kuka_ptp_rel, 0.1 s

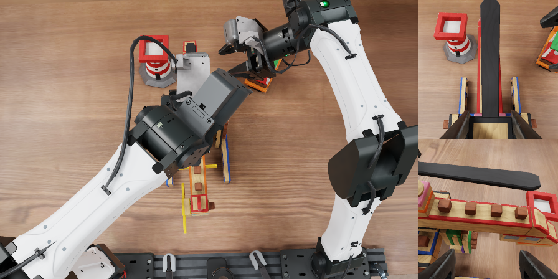R joints 13 118 117 -74 -54 -78, 399 -27 254, -1 83 -56, 99 8 9, 49. L joints -47 86 86 -57 -31 -38, 315 42 274, 69 2 -72, 2 -100 -1, 30. Camera 27 25 885, 31 -2 -95, -3 -100 1

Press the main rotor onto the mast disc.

R: GRIP(49.4)
L: PTP_REL {A1 -0.01, A2 -0.04, A3 -0.18, A4 0.05, A5 0.02, A6 -0.01}
L: GRIP(0.0)
